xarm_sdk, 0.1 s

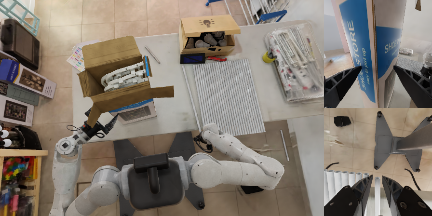R 155 -319 11, -1 0 -100, -7 100 0, 23. L 333 180 361, 61 -77 -18, -78 -62 0, 80. Camera 84 -41 1325, 23 -3 -97, -15 -99 0
right.set_servo_cartesian([154.7, -318.6, 10.6, -180.0, -0.5, -176.2])
right.set_gripper_position(243)
left.set_servo_cartesian([332.8, 180.1, 360.8, 179.9, -79.7, -51.5])
left.set_gripper_position(850)

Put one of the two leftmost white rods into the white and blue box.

right.set_servo_cartesian([156.5, -319.4, 7.5, -179.9, -0.4, -176.1])
right.set_gripper_position(240)
left.set_servo_cartesian([332.8, 178.1, 361.9, 180.3, -79.8, -51.7])
